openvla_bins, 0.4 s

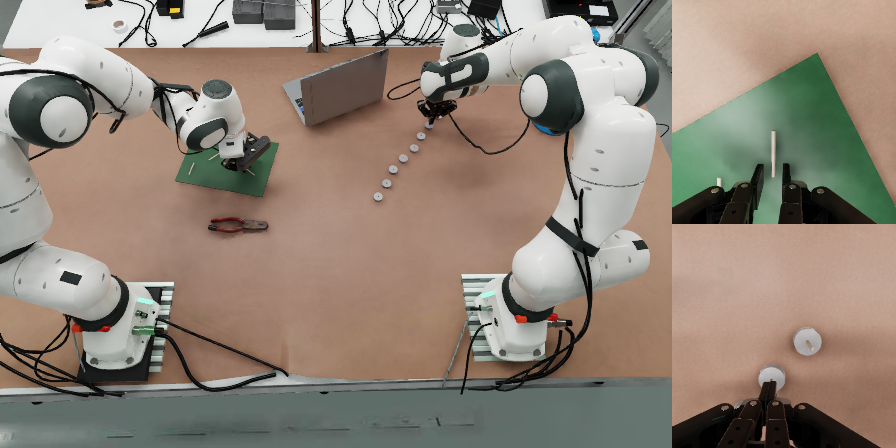R 323 -352 1293, -2 41 91, 100 -1 2, 3. L -295 -187 1235, -2 40 91, -65 69 -32, 22. Camera 1076, 2 -40 -91

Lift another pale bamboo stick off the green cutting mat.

128 128 128 128 128 128 9 128 128 128 128 128 128 54
